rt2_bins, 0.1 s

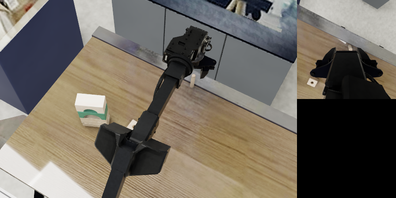R 501 36 72, 18 7 -98, 41 -91 1, 48. Camera 7 -125 841, 44 24 -87, 47 -88 0

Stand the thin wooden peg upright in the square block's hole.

0 129 127 127 129 128 125 37
